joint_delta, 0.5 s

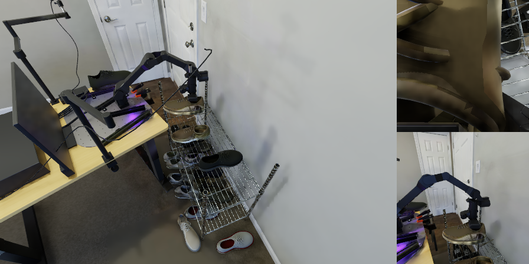R joints -25 143 109 -58 0 -170, 415 -198 -38, -3 1 -100, 58 81 -1, 6. Camera -214 -1031 818, 42 50 -76, 77 -64 0

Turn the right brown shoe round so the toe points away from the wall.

R510556550507485511494
